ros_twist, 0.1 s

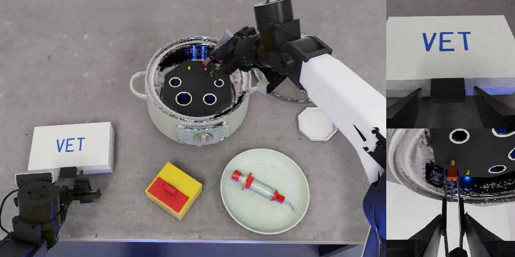R 491 -25 186, 52 57 -63, -74 68 0, 24. L 244 293 46, 81 10 -58, 12 -99 0, 55. Camera -1 5 754, 47 2 -88, 4 -100 0

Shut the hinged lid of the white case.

right_twist: {linear: {x: 0.000, y: 0.000, z: 0.000}, angular: {x: 0.00, y: 0.00, z: 0.00}}
right_gripper: {position: 0.022}
left_twist: {linear: {x: -0.001, y: -0.001, z: 0.029}, angular: {x: 0.00, y: 0.00, z: 0.00}}
left_gripper: {position: 0.056}
